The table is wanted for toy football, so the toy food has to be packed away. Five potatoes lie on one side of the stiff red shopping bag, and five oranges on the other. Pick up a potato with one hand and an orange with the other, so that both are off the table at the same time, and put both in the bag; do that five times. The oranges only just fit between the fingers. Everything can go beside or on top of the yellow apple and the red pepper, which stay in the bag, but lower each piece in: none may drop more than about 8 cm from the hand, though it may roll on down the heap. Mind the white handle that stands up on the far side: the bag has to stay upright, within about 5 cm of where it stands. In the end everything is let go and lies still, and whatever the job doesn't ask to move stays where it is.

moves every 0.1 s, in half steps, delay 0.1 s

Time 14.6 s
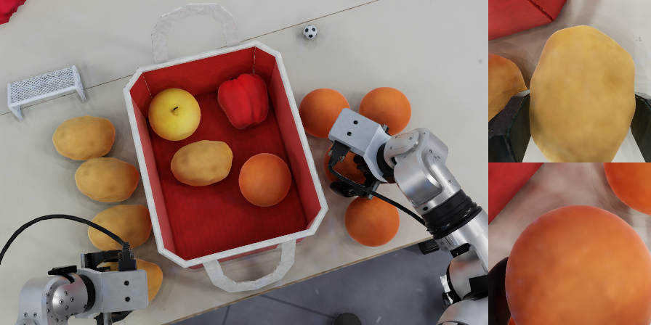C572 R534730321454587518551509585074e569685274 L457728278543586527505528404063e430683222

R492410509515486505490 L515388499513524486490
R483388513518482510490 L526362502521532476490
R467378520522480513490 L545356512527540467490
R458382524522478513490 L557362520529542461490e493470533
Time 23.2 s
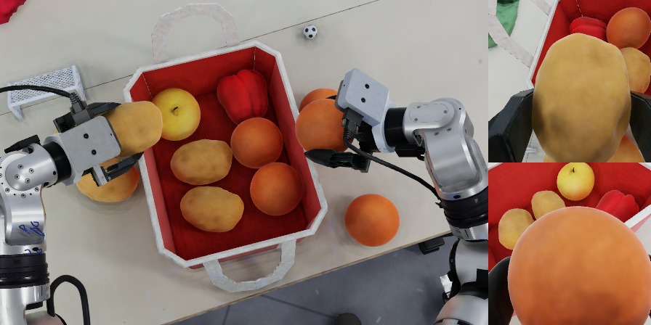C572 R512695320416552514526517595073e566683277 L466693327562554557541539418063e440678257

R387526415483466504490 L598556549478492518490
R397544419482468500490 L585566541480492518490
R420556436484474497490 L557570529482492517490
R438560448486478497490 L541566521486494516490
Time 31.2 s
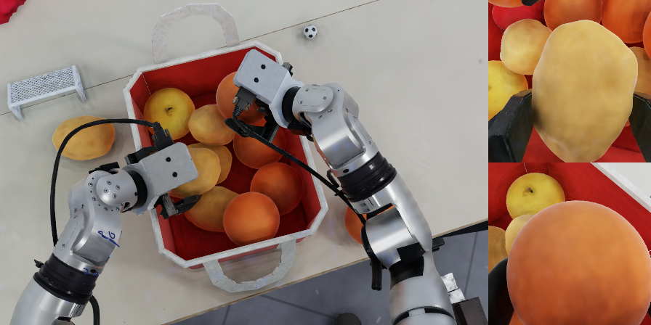C572 R493708341431563537545497589073e543683285 L479711314555572542540522411064e439683254

R492498498 L506500499
R492498498 L506500499
R492498498 L506500499
R494498499 L504500499
R496498499 L504500499
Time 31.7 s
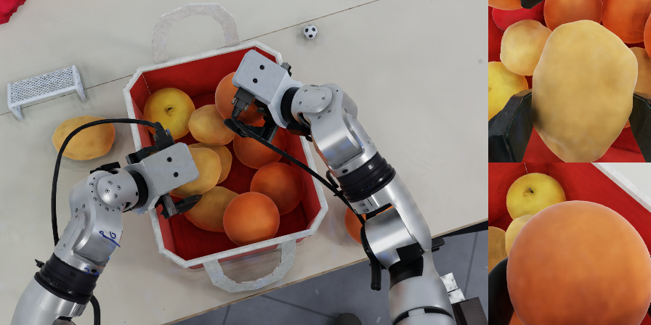C572 R492708341431563537545497589073e543683285 L480711314555572542539522411064e439683255

R498496500
hold
hold
hold
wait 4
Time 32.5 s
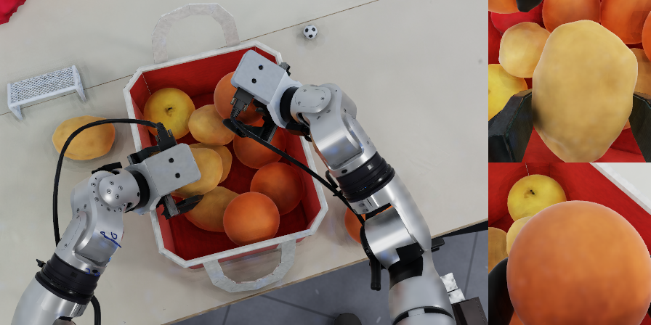C572 R492707341431562537545497589073e542683285 L480711314556572542538523411064e439683255

hold
R500498500500498500514 L500498500500500498519
R500496500500498500510 L500496500500500498519
R509486498500498500508 L487474501499488487516
R520478494498500500500 L475452501499476477500
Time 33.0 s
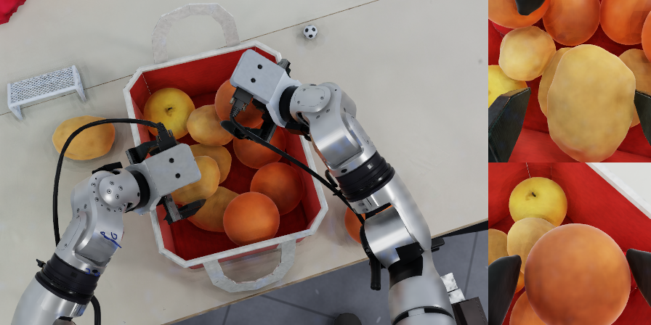C572 R492706341431562536544496590081e544682285 L480710314556571543539523411080e438683254

R537466481495498503500 L461442508500462461500
R545462471494496507500 L456446515504454454500
R559466462495494513500 L450456524507446450500
R564474456495494513500 L447460528508444453500
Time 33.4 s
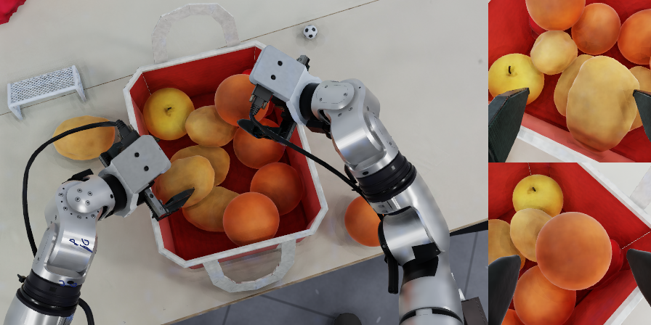C572 R500701337429562535543497590081e551682284 L472702316558557559565511425081e437686250

R569480453495494513500 L445468527507442457500
R568484451496494511500 L445474527506440460500
R568492449496494509500 L444484525504436464500
R570496450496496507500 L442492524503436468500
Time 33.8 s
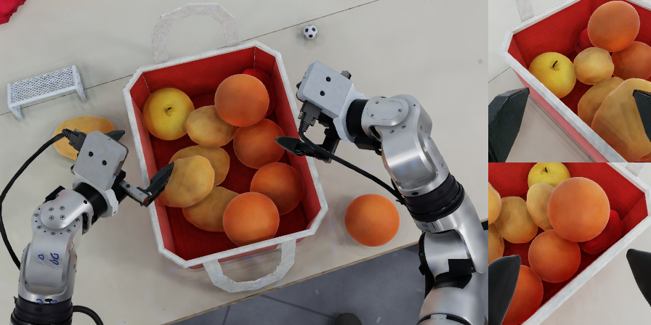C572 R513699329426559531540502592081e563685278 L463699322544542580589495454081e439693246

R570500450497496505500 L442500520498434471500
R570502450497498503500 L443504518493434474500
R568504449498498500500 L448512515487436477500
R568506449498500498500 L448518512480436479500
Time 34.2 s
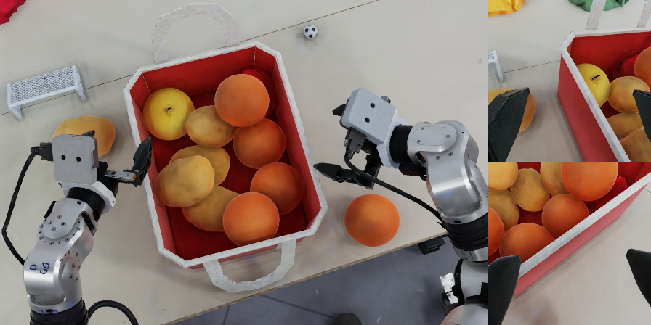C572 R524701321425560529539504592081e572686271 L454699326519538590597480488081e445699247

R568508449499500496500 L455522509476440479500
R569512447499500496500 L458530505472440478500
R566514449498502491500 L463536502468444477500
R564514448498502489500 L469536502465446474500
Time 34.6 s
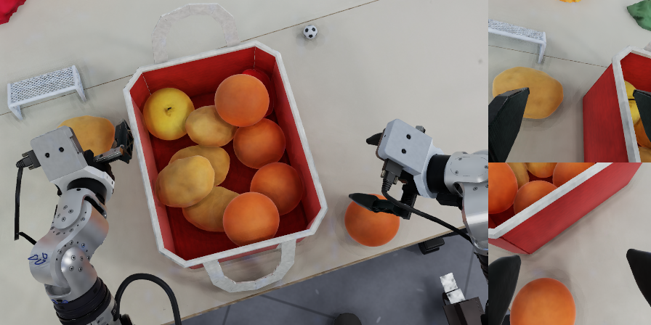C572 R537705310428564526539505592081e580687259 L444703328487551585588466534081e457700256

R557516453499502487500 L473538500463448472500
R552518456499502487500 L478542497464450470500
R547520463499504487500e521480447 L482542496465452470500
R544520466499504485500e519478449 L488538497470454469500
